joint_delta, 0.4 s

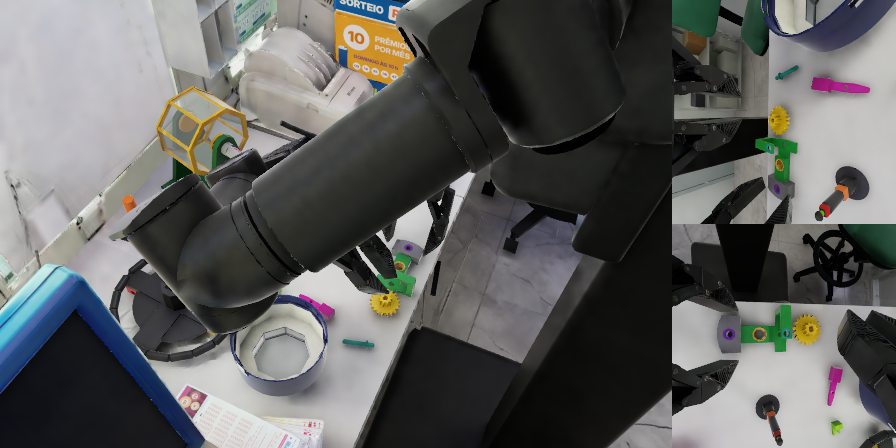R joints -14 -44 78 -129 1 63 21, 130 -35 28, 0 36 -93, 100 -3 -1, 66. L joints -57 40 -102 -98 173 31 79, 125 112 107, -65 1 -76, -2 -100 0, 29. Camera -21 596 847, 27 -58 -77, -90 -43 0

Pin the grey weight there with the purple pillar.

R526456350537360405555501 L496499497500501500499501
